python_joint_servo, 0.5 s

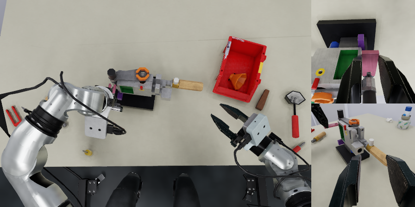R joints -60 -106 86 -18 93 -31 34, 298 -146 185, 61 78 -12, 79 -62 0, 31. L joints -98 59 -70 15 14 -64 -75, 319 130 139, 27 -2 -96, 10 99 1, 19. Camera 137 -6 823, 26 2 -97, 8 -100 0
right.servo_j([-1.046, -1.854, 1.500, -0.317, 1.626, -0.542, 0.595])
right.gripper.move(0.031)
left.servo_j([-1.707, 1.037, -1.223, 0.264, 0.247, -1.112, -1.307])
left.gripper.move(0.019)

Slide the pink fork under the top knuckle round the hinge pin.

left.servo_j([-1.705, 0.994, -1.217, 0.328, 0.295, -1.144, -1.287])
left.gripper.move(0.006)
